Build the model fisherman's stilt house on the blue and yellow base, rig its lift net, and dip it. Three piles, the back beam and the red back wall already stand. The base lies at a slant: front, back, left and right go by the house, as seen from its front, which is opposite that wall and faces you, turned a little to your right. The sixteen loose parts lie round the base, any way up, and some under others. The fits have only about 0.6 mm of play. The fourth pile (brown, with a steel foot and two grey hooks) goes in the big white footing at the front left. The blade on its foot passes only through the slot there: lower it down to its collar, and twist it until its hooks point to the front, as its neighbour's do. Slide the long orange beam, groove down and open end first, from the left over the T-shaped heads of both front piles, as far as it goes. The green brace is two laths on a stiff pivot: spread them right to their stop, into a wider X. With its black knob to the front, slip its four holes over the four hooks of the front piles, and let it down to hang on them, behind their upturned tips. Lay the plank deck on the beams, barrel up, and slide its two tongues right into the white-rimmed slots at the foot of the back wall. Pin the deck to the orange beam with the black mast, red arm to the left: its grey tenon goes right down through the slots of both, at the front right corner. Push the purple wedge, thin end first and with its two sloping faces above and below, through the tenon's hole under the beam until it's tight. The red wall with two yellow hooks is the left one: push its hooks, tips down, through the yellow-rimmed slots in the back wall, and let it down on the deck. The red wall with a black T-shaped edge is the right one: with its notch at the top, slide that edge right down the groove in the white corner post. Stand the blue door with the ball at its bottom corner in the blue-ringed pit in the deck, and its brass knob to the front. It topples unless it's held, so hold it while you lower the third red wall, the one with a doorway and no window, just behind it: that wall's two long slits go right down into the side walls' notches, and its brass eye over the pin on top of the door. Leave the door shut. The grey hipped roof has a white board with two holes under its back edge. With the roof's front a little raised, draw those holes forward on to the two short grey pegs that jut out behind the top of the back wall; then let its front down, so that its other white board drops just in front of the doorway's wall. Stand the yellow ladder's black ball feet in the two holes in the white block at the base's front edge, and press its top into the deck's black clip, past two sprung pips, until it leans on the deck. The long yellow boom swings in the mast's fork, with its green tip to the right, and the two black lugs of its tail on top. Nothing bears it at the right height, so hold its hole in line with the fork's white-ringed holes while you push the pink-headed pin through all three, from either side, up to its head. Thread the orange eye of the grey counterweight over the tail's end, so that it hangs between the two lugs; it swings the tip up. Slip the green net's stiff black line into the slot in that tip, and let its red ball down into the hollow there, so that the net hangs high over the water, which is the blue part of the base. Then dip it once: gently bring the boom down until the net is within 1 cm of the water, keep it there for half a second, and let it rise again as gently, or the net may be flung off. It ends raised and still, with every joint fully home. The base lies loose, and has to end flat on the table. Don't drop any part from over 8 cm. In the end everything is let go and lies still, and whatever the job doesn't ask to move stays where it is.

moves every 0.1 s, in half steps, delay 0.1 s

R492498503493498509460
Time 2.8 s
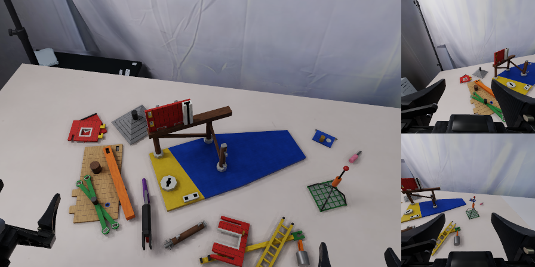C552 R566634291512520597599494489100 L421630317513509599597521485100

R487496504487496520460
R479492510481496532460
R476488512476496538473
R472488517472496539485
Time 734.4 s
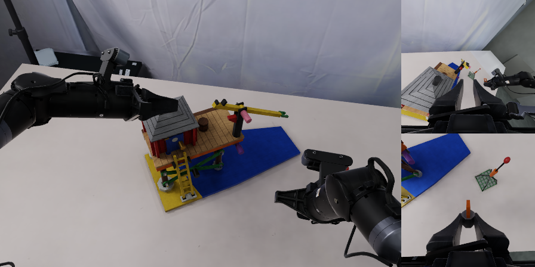C552 R555649316506594532598501479024 L488607349587538531548444433021

R450430567551500516490 L502496489
R463444549538500512490 L502496489
R459444545536498512490 L502496489
R453440546537498516490 L503496491
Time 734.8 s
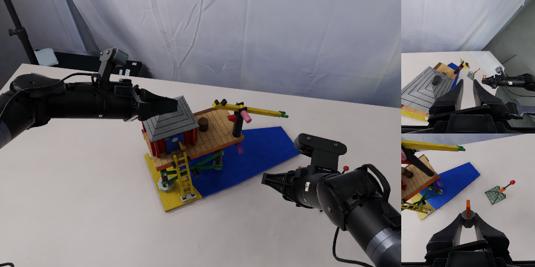C552 R548642325500586552597512479024 L488606349588537530547443433021

R457442544535496514490 L501498496
R449440545536496518490
R441436548536494520490
R446440543534494519490
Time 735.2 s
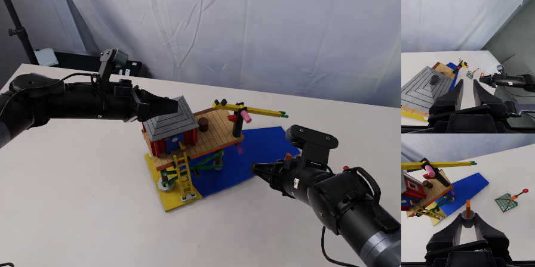C552 R540636330493577563596523483024 L489606348588537529546443432021

R440440542534494521490
R434438543534492523490
R440442540530492523490
R436440539531492525490
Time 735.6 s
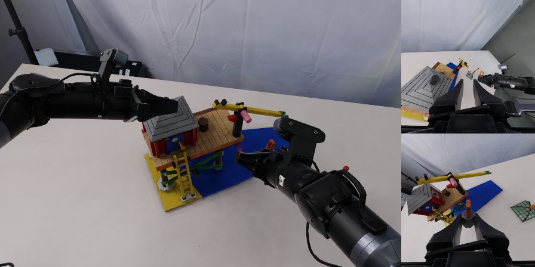C552 R532632335484568572593534489024 L489606348588537529546443432021

R428436540531490527490
R433438535527492528490
R431436534529490530490
R425434535530488532490
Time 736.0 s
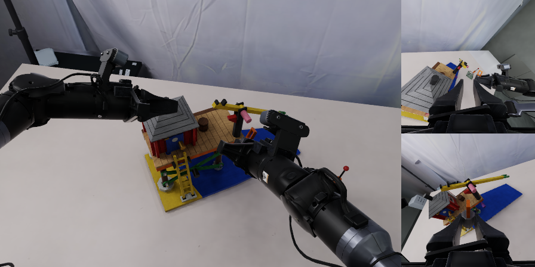C552 R521627340473557578588546497024 L489606348588537529546443432021

R436440529527490526490
R432436530525488530490
R426434531526488536490
R439440526521492531490
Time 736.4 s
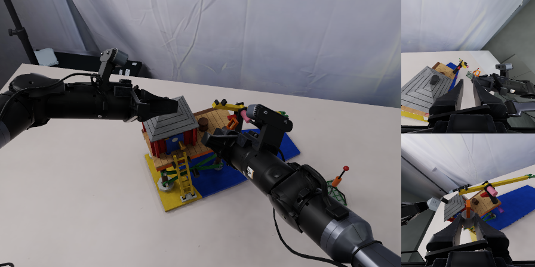C552 R510622344460543581580559508024 L489606348588537529546443432021

R442442530522490535490
R444444532520490537490
R454448528520490533490
R467452532519490531490
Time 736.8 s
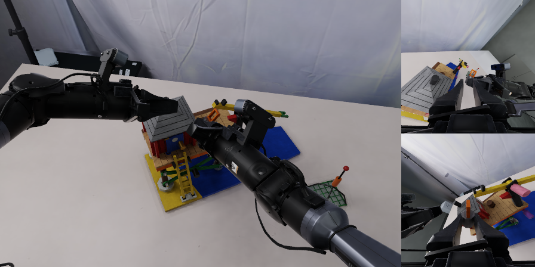C552 R500620348450531581569571515024 L489606348588537529546443432021

R478456536519492529490
R486458535516494526490
R503464528515498518490
R512468522514498512490
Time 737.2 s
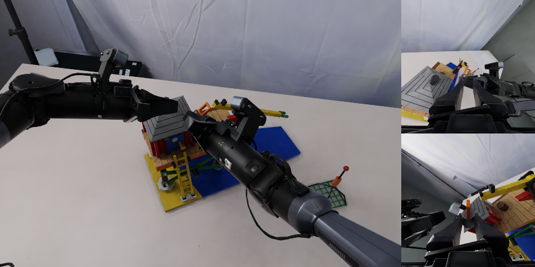C552 R496619352444522580559578519024 L489606348588537529546443432021

R515470518513500508490
R517474515511500506490
R516478513509500505490
R516480513509500505490
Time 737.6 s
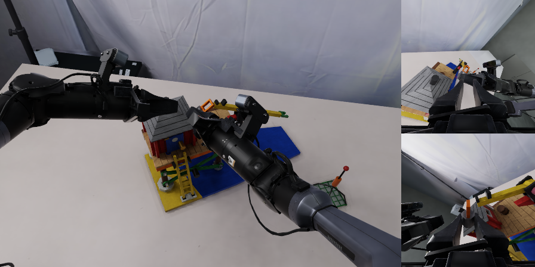C552 R497619355444518581556580521024 L489606348588537529546443432021

R514480510509500505490
R509478507509498505490
R507476505509498503490
R507476503509498503490
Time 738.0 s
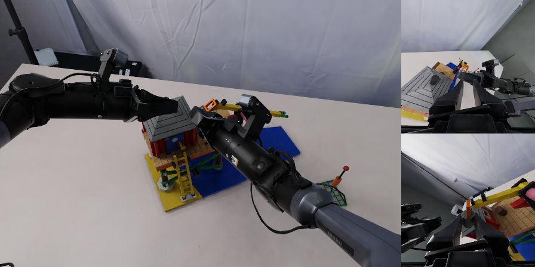C552 R499620356444518581555581521024 L489606348588537529546443432021

R507474503509500503490
R507474503509500505490
R505478503509500503490
R502482502507500503490
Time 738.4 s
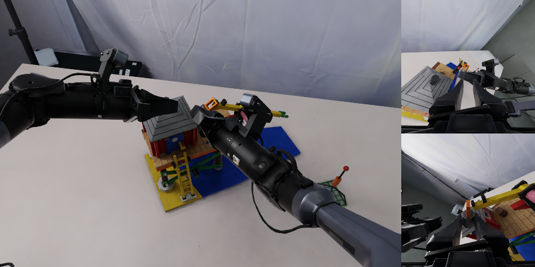C552 R499619356443516581554581523024 L489606348588537529546443432021

R502488500
R500490500
R502492500
R502494500
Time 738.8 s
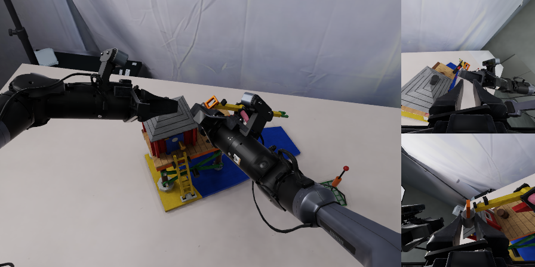C552 R499618356443514581554581524024 L489606348588537529546443432021

R500496500
hold
hold
hold
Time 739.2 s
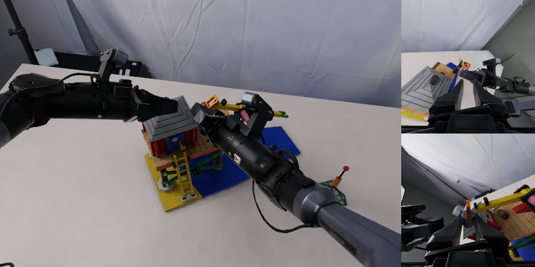C552 R499617356443514581554580525024 L489606348588536529546443432021

R500500502500498500490
R501502504500494498490
R505506505
R507512505
R501516504
R494522501
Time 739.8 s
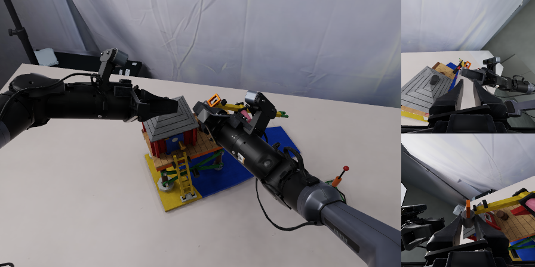C552 R500617356441513580554580526024 L489606348588536529546443432021

R494522501499500494490
R496522501502500489490
R498522502503500483490
R500526502505502479490
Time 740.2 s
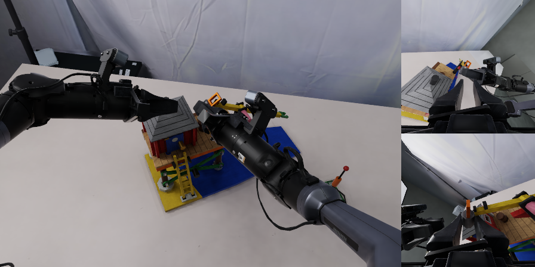C552 R501617357442512580555579528024 L489606348588536529546443432021

R501528504506502475490
R503528504506502473490
R503528504506502473490
R503528504504502475490
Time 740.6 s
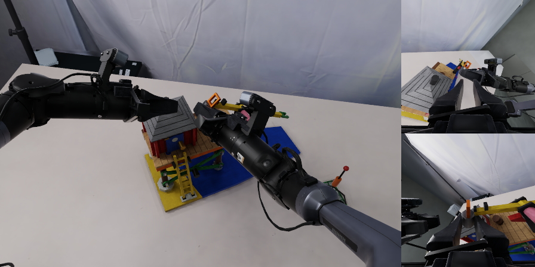C552 R501618357443514581564569533024 L489606348588536529546443432021

R505526503504502477490
R505526503502502477490
R509528505499502484490
R513530506494502491490
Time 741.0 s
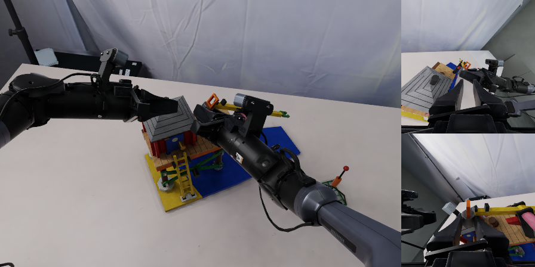C552 R501619357444515582571560537024 L489606348588536529546443432021

R515532508493504495490
R515530508493504495490
R513530508493504495490
R513532506491504495490
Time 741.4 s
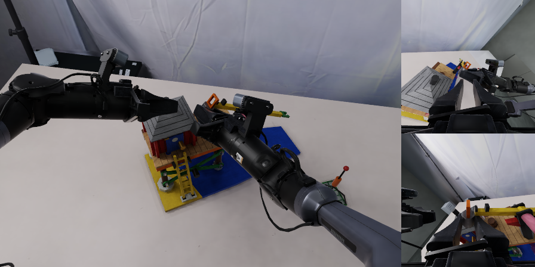C552 R501619357445515582572558538024 L489606348588536529546443432021

R513532506491504495490
R513532506491504495490
R513532506491504495490
R513530506491504497490
R511528506491504497490
R511526504493504497490
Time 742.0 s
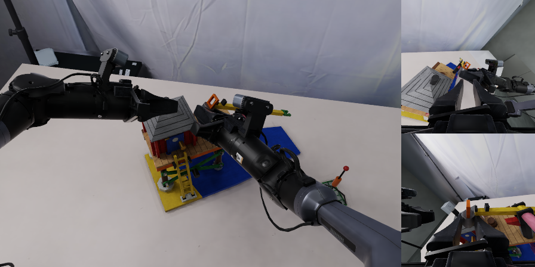C552 R501619357445516582573557538024 L489606348588536529546443432021

R511522504493502497490
R511518504493502497490
R513514504494504499490
R513510506496504501490
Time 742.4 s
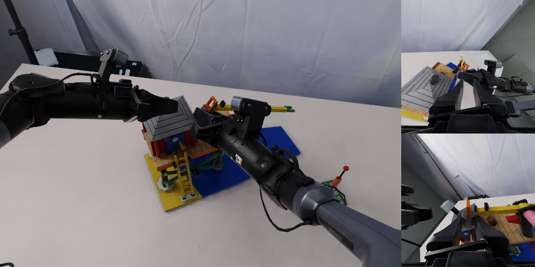C552 R501621357444518581573556538024 L489606348588536529546443432021

R513506506
R513504506
R513506506
R513504506
R513504506
R513504506
R513504506
R513504506
R513504506
R513504506
R509500507496506503490
R507494505495506507490
R505492505495506507490
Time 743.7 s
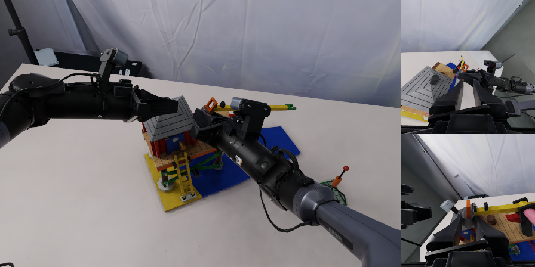C552 R501622357444518581573557538024 L489606348588536529546443432021

R503488506495506509490
R503486506495506509490
R503482506497506509490
R503480506498504511490
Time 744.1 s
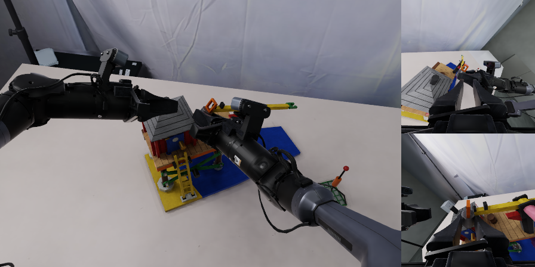C552 R500622357445519581572560535024 L489606348588536529546443432021

R503476506500504510490
R503474506500504510490
R503474506499504508490
R501472508500504510490
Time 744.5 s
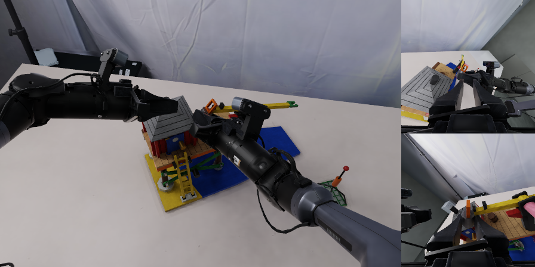C552 R500622357445519581571562533024 L489606348588536529546443432021

R501468506502504510490
R501468506502504510490
R501468506502504510490
R499466506502504510490
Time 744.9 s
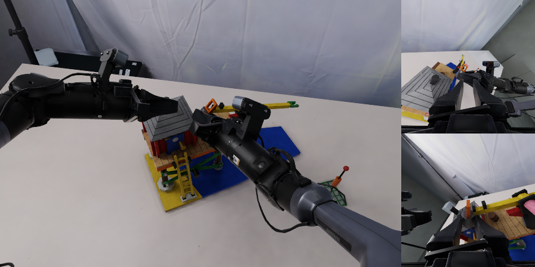C552 R500622357445520581569565531024 L489606348588536529546443432021

R499464506502504512490
R497462505502504512490
R496462503504502513490
R498460502503502516490
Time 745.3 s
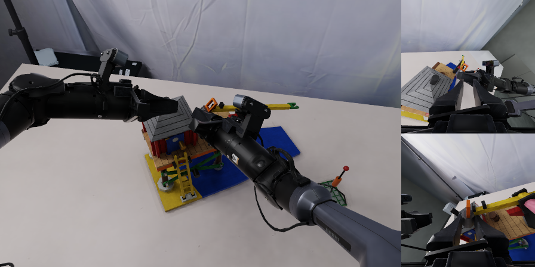C552 R500622357446520582568567529024 L489606348588536529546443432021

R500458502501502520490
R498456502498502527490
R498454502499500529490
R496456501498500527490
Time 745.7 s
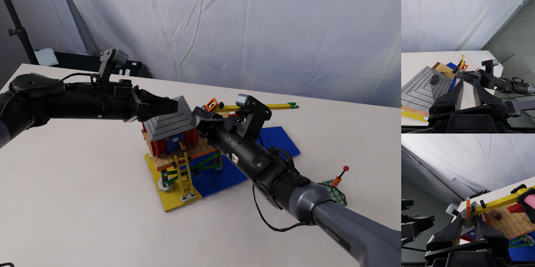C552 R500622357446519582562575524024 L489606348588536529546443432021

R496458501500498526490
R496460501503498518490
R496462501506498511490
R496464499509498507490
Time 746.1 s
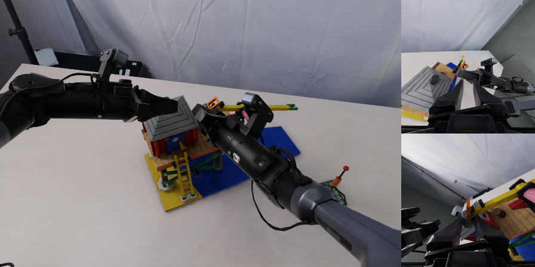C552 R500620358445517581554582519024 L489606348588536529546443432021

R496466501509498505490
R496464501509498505490
R496466501509498505490
R496468499509498503490
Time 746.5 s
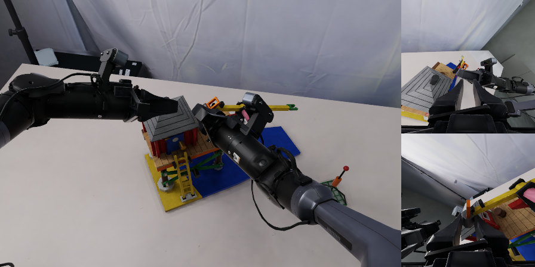C552 R500620358444517581553583519024 L489606348588536529546443432021

R496472499509498503490
R493480497506498501490
R491488495
R489492494
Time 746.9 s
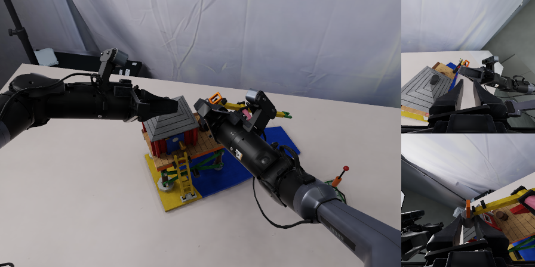C552 R501617358445514582552583520024 L489606348588536529546443432021

R489492494
R489494496
R489494496
R491494495
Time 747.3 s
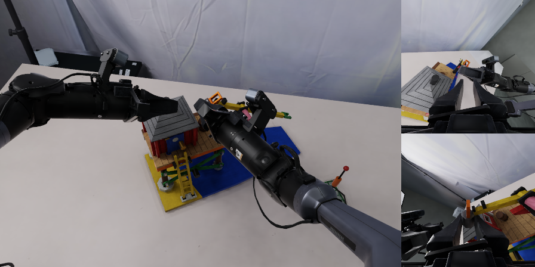C552 R501617358445514582552583521024 L489606348588536529546443432021

R491494495
R491494495
R493496497
R495496497
R496496499
R496496499
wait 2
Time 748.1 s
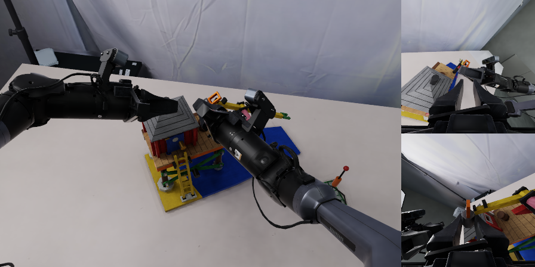C552 R500617358444514582552583521024 L489606348588536529546443432021

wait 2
R500504500502498498490
R500510500501496496490
R502514500501496496490
R504516499501496496490
R507520503
R509526505
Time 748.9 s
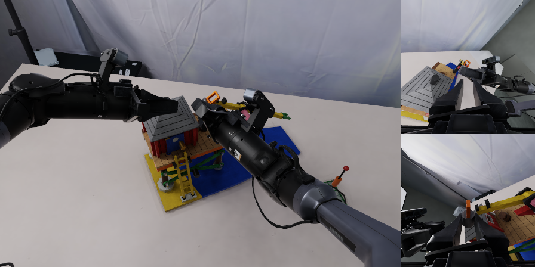C552 R500616358443513581552582524024 L489606348588536529546443432021

R504532501497500494490
R500536500499498492490
R502532500501500484490
R502528502505500479490
